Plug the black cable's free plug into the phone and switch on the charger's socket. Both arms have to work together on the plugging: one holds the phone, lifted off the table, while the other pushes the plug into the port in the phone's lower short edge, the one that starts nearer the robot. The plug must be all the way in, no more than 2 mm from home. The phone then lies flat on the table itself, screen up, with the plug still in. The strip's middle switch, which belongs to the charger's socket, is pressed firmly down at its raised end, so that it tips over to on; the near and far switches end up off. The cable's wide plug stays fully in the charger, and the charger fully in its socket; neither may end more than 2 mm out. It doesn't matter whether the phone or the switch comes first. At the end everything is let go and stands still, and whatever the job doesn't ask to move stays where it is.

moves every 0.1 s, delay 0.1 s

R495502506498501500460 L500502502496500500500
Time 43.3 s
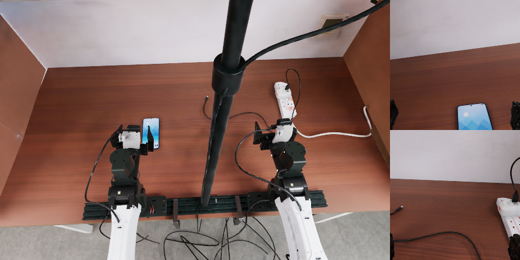C560 R564673361489513598599499511088 L441673355495508600599515504088

R491503511496502501460 L501504504493499499500
R485509521491506501478 L501504508487498498500
R484509527489511502495 L501497510486497497500
R493503521492512503500 L499488508492497498500
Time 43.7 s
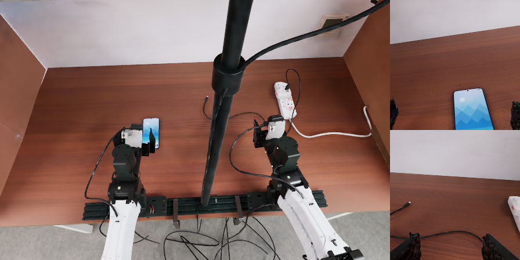C560 R556677365485520597599498516045 L442679356496522597599514501088

R497494524495515504500 L498489509492496497500
R492487529497515505500 L499492510489496497500
R487488531496513505500 L500492511489496497500
R485492531495513506500 L500492511489496497500
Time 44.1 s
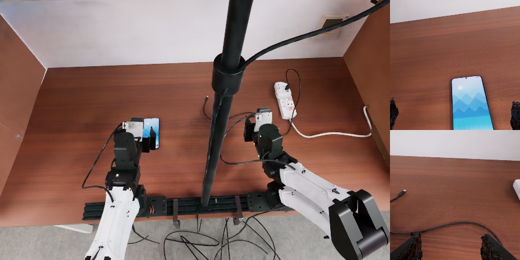C560 R551682372493535594600498508044 L442681358495538592599512501088

R483490533496513507500 L500492512488496497500
R482488532497512507500 L500491512490496497500
R482493531496512507500 L500492514490496497500
R479496533495512507500 L500494514488496497500
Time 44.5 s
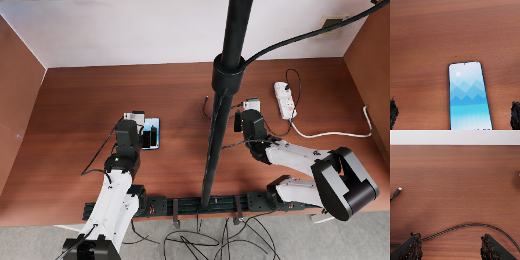C560 R545684381501545589600499500044 L442683361493554584599510501088

R480496530496511506500 L501493514490497497500
R479497531497511507500 L501495515490497497500
R477499533496512506500 L502498515488497497500
R478500531496511506500 L502496515490497497500
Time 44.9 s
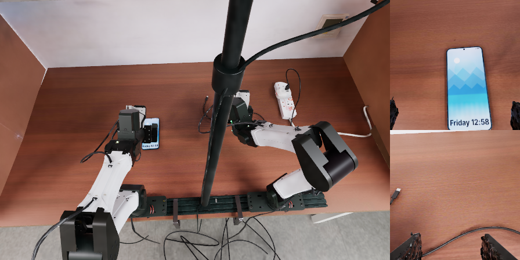C560 R538688390508555583600499491044 L442687363493570571600508502088

R477502531497511507500 L503499516490497497500
R477504532497511507500 L503501516489497496500
R478504529497510506500 L503501516490497496500
R477507529497510505500 L504505516489497496500
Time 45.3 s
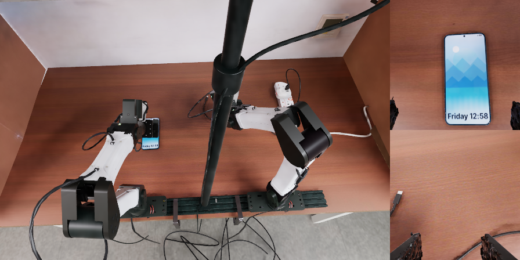C560 R531693398513564576599499484044 L443691365492582557600507503088

R476509530497510505500 L504508517488497496500
R478509528498509505500 L504508517489497496500
R478512527498509505500 L505511517489497496500
R477514528497509505500 L505513517489497496500
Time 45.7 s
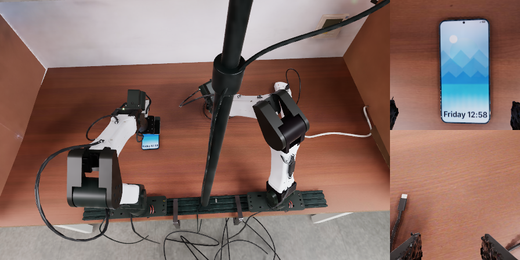C560 R525699406518571568597498477044 L443696368493591542600506505088

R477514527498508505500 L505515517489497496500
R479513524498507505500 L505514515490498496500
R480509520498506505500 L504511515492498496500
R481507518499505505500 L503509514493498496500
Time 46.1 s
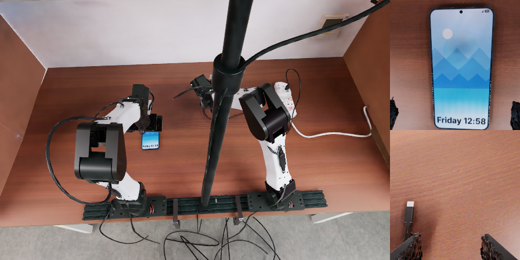C560 R520706412522576561595497470044 L444703370494596527600505506088

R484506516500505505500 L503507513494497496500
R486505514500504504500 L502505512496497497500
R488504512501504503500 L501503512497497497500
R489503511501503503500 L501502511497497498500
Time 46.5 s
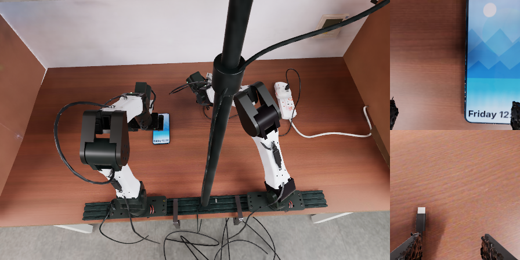C560 R516709416522578558595497467044 L445707372495598518600504506088

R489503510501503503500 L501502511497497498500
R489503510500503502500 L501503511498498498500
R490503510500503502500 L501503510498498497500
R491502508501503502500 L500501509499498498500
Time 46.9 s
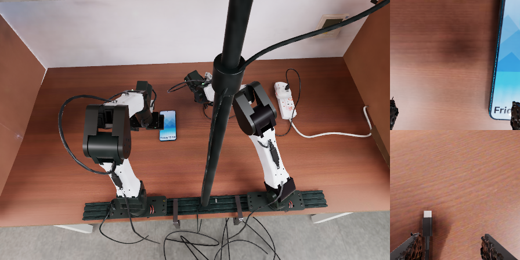C560 R515711418523580556594497466044 L445709373496599514600503507088

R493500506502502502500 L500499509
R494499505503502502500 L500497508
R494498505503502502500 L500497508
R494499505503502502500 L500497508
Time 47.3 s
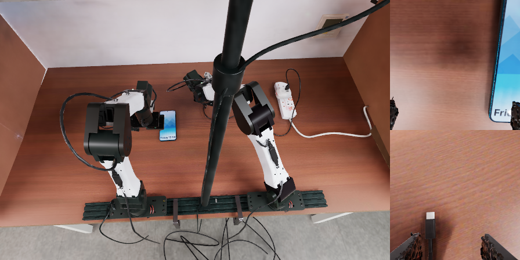C560 R514711418523580555594497465044 L445710373496599512600503507088

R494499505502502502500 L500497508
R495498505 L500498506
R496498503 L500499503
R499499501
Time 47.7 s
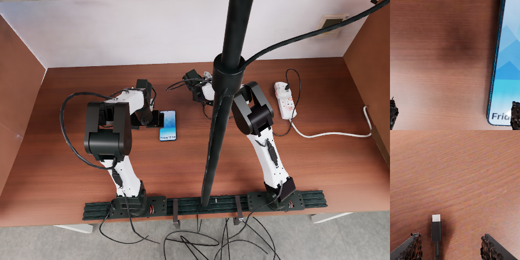C560 R513711419522580556593500464044 L445709375497599513600502508088

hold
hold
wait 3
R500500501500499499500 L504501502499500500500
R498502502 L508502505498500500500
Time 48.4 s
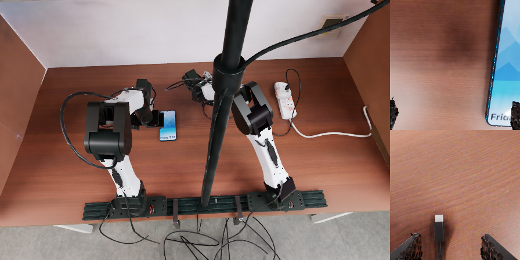C560 R512711419522580556593500464044 L445709375497599513600502509088

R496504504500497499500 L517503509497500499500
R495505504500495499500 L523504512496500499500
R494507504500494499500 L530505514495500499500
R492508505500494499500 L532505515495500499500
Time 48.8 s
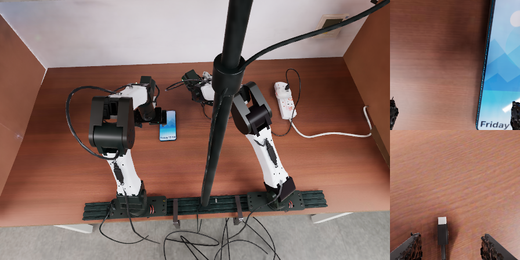C560 R511712421521579557593500465044 L449710379498600509600502510088

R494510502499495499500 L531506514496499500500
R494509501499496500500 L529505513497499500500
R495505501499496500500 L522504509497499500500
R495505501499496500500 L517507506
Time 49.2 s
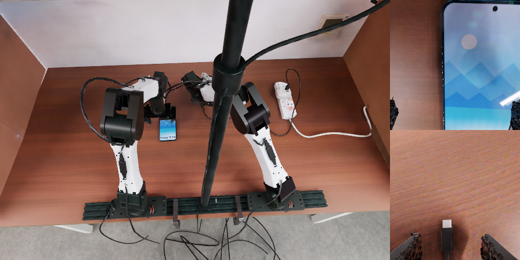C560 R511715422521579557594499467044 L458712384498600503600502510088

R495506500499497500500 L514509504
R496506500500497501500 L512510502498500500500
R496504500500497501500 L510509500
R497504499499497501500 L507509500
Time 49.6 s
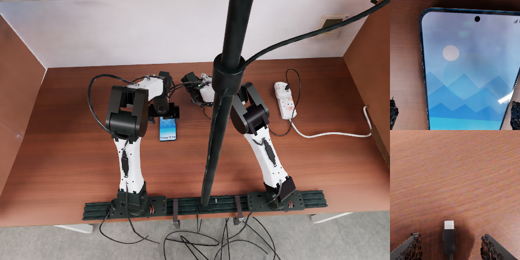C560 R510716422520579558594500467044 L460714385498600501599502511088

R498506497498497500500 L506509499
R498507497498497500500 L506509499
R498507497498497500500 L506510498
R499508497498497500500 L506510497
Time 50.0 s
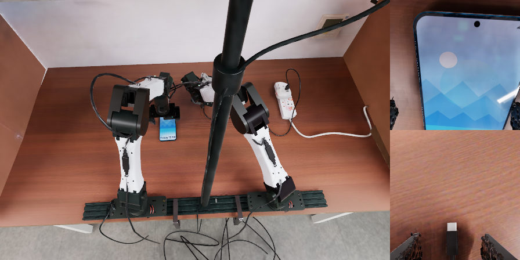C560 R510716423520578559595500467044 L461716386498600501599502512088

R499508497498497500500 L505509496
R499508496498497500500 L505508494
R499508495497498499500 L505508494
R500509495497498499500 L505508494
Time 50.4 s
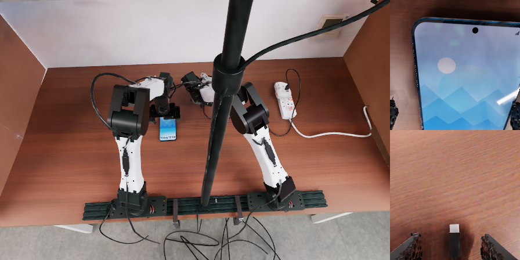C560 R510716423519578559595501468044 L461717387498600501599502512088

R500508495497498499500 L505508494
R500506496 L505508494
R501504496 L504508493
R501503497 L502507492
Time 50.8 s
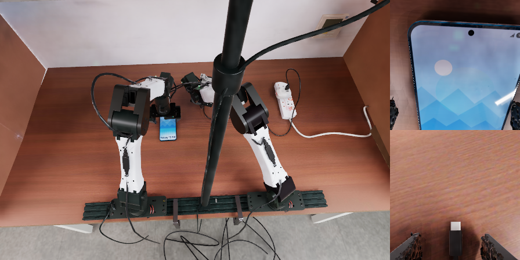C560 R509717423519579558595501469044 L462717387498600503599501511088

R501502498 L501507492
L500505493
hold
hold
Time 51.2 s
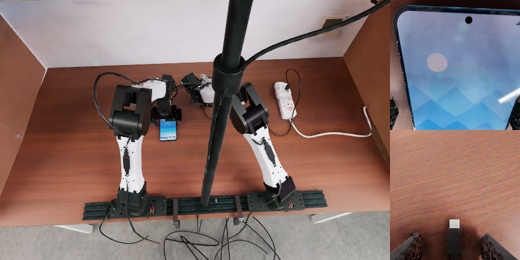C560 R509718422518579558595500470044 L462719385498600500599502510088

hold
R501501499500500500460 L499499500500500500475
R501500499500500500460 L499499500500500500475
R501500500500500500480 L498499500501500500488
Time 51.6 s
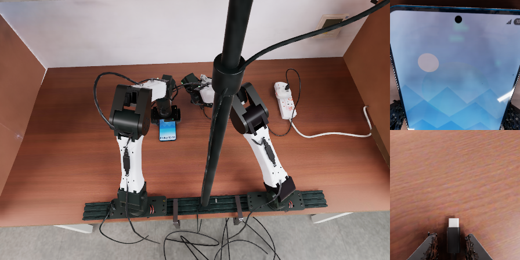C560 R509718422519580558595500470014 L463719385499600500599501510075

R501499500500500500491 L498499501501500501488
R501499500500500500491 L497499500500500501488
R501499500500500500491 L498499500
L498499501
L498499501
L498499500
L498499501
L498499501
L498499500
L498499501
L498499501
L499499501
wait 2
L499499501
L499499501
R500491500 L499491501
R500483500 L499484501
R498467496501496501491 L500468503501497500490
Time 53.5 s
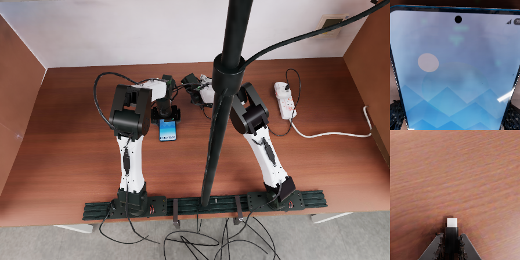C560 R510718421519580557595499470009 L462719384498600499599502510075

R495452495502492502491 L503454508503495499490
R491447490504485503491 L507449520507488497490
R487447487506479504491 L509449530511481496490
R485457482505475504491 L510457530511476496490
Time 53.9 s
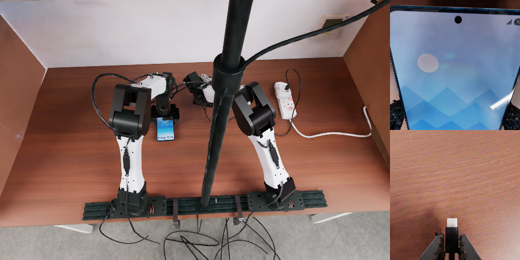C560 R511711416515582556598496478009 L461713383495600492599506515075

R483467478503472503491 L510465526509473496490
R481474475503471502491 L510473524507472496490
R480477474503470502491 L510480522506471496490
R479479474503470503491 L511488521504471497490
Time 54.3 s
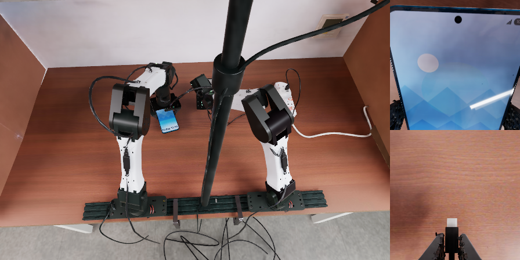C560 R510705407499582558600498504009 L463705389496600497592505539075

R479481474503470503491 L510494518502471496490
R479482473503470503491 L510496519503471496490
R479483472504469503491 L510496519503471496490
R478483473504469504491 L511497519503472496490
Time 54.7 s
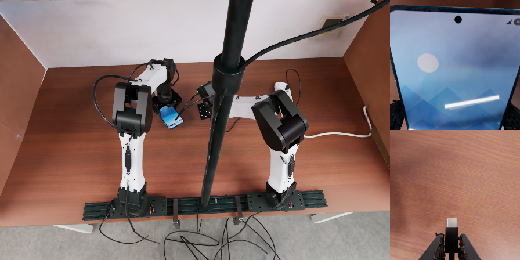C560 R508705397483583554595499532009 L463705393495600497578506562075

R478484472504469504491 L511499518503473496490
R478484472504469505491 L510499515503477496490
R478484472504469505491 L509497514503481496490
R474485477504469505491 L509494513503487495490
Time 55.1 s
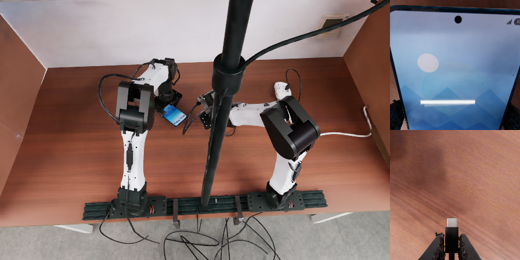C560 R506706386468583545582500557009 L464708396495600495562507579075

R471486483504470506491 L509492511503492495490
R474485491504478506491 L509491509503495495490
R474486499504484505491 L509491508503497495490
R475488506504489505491 L508491508503498495490
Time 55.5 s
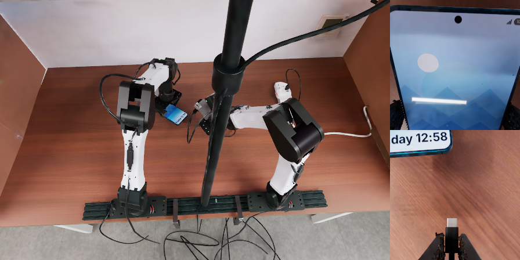C560 R502706380457583535565502576009 L464708397495600496556506583075

R475489510504491505491 L508491508503498495490
R475490513504492505491 L508492506502499496490
R475487515504493505491 L506495503501499497490
R474485516505494505491 L504497501
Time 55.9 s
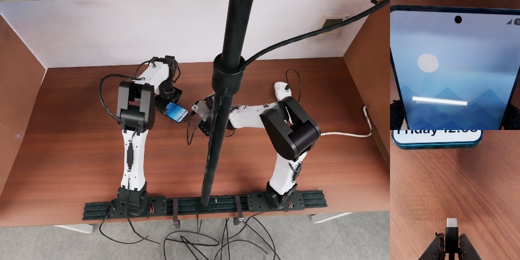C560 R500708379454583531560503580009 L465707399497600498554503584075

R475485516505495505491
R476487516504495505491
R478487515504496505491
R480486514504497505491
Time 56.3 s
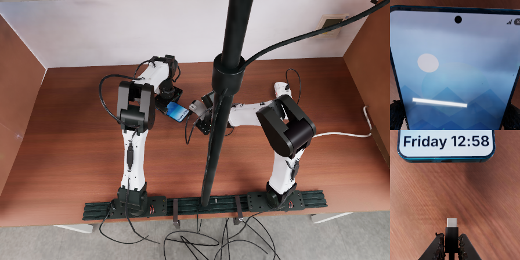C560 R497709381453583530557502582009 L466706399499600498554503584075

R482485512504498505491
R482484512504498505491
R482484512504498505491
R483484512504498505491
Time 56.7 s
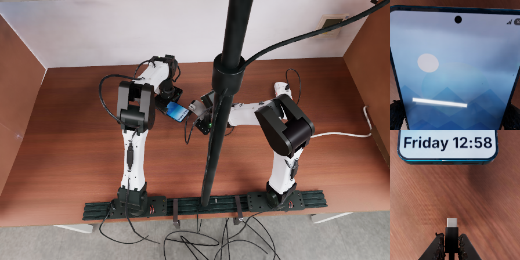C560 R496708381453583530556502583009 L466706400499600498554503584075

R486487509503498504491
R492493505501499503491
R496497503
hold
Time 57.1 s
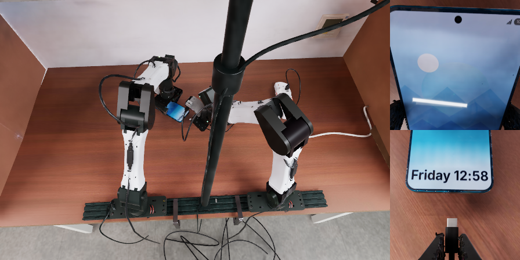C560 R492705384449580532555502584009 L466706400499600498554503584075

hold
hold
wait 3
R498500502
R495500503501501501491
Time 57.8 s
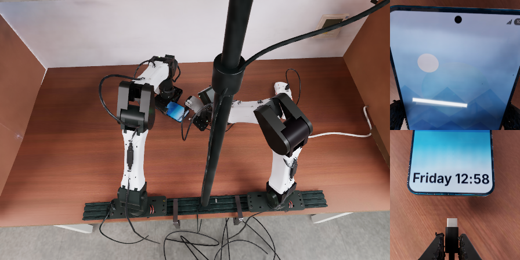C560 R492705384448580531554502584009 L466706400499600498554503584075

R493500503501502502491
R493501502501502502491
R495502501
R498502500
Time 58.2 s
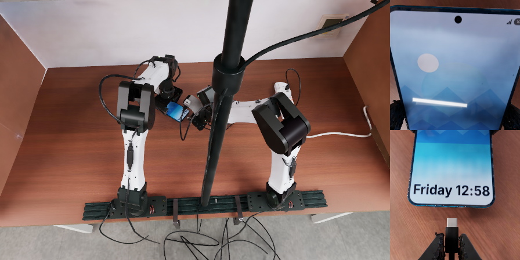C560 R489705385447578533554502584009 L466706400499600498554503584075

hold
hold
hold
R499500501
R497500503
